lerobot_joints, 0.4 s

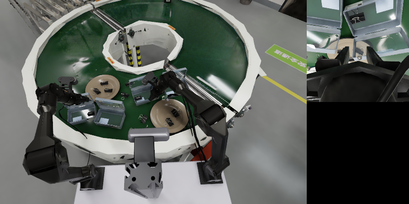R joints 32 114 -97 2 56 -20, 417 -49 114, 32 23 -92, -75 66 -10, 31. L joints 14 83 -74 -9 64 21, 342 356 182, 41 -4 -91, 8 100 0, 32. Camera -128 -18 877, 54 -2 -84, -6 -100 -2
{"right_j1.pos": 32.1, "right_j2.pos": 113.8, "right_j3.pos": -97.4, "right_j4.pos": 2.0, "right_j5.pos": 56.0, "right_j6.pos": -20.0, "right_grip.pos": 37, "left_j1.pos": 13.7, "left_j2.pos": 82.8, "left_j3.pos": -74.0, "left_j4.pos": -9.1, "left_j5.pos": 63.6, "left_j6.pos": 21.3, "left_grip.pos": 37}

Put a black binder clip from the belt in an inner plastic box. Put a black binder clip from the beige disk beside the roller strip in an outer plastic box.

{"right_j1.pos": 27.6, "right_j2.pos": 109.3, "right_j3.pos": -90.0, "right_j4.pos": 7.8, "right_j5.pos": 55.7, "right_j6.pos": -40.1, "right_grip.pos": 42, "left_j1.pos": 6.9, "left_j2.pos": 89.3, "left_j3.pos": -85.5, "left_j4.pos": -8.4, "left_j5.pos": 67.3, "left_j6.pos": 16.5, "left_grip.pos": 42}
